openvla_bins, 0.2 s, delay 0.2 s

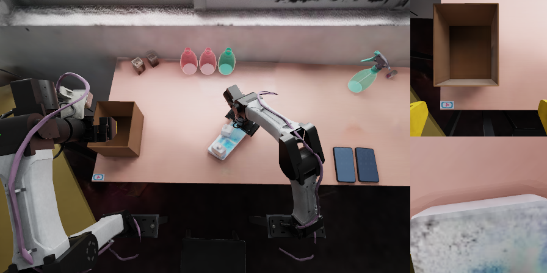R 164 -56 914, 17 19 97, 75 61 -25, 86. L -320 -26 587, 0 -9 100, 100 -1 0, 94. Camera 852, 1 -34 -94

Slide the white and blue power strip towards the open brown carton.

121 134 126 128 132 140 125 128 128 128 128 128 128 255
